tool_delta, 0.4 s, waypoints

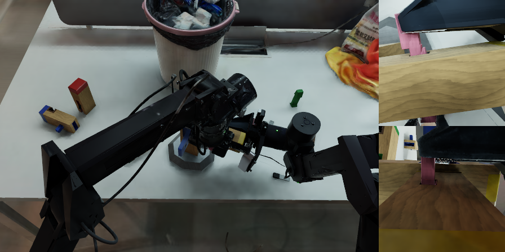R 98 588 430, -96 -1 27, 1 -100 -2, 7. L 63 583 358, 10 97 22, 89 2 -46, 12. Camera 716, 2 81 58, 100 -2 0

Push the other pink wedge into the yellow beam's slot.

R513497500500503505493 L505497500499497505488
